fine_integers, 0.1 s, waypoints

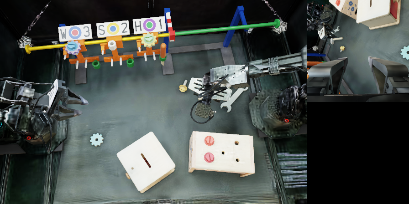R 77 -195 71, 10 -4 -99, -41 -91 -1, 46. L -10 243 251, -7 -78 -62, -43 58 -69, 38. Camera -309 23 1003, 37 -1 -93, -6 -100 -2
7679,-19475,7141,30494,-6569,1676,4631,-1022,24350,25100,5346,-25652,12162,3769

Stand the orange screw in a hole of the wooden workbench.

9853,-16226,6268,30501,-6700,1711,4732,-1048,24332,25117,5435,-25655,12197,3940
